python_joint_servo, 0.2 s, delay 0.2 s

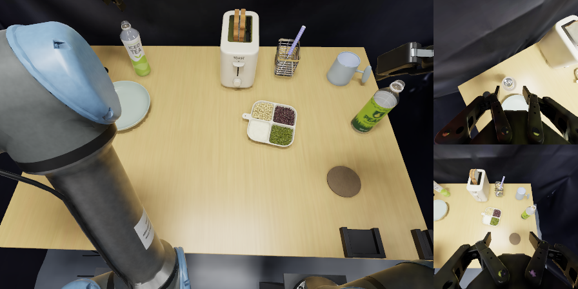R joints -72 -54 -111 -77 81 15, 379 -310 422, 48 -1 -88, 0 -100 1, 87. L joints -69 -121 -63 -74 75 48, 784 325 285, 29 -18 -94, -50 -86 1, 56. Camera 74 -8 740, 46 3 -89, 3 -100 -2
right.servo_j([-1.256, -0.951, -1.942, -1.338, 1.418, 0.258])
right.gripper.move(0.087)
left.servo_j([-1.213, -2.103, -1.091, -1.291, 1.301, 0.836])
left.gripper.move(0.056)

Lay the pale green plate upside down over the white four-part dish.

left.servo_j([-1.042, -2.143, -1.225, -1.383, 1.258, 0.817])
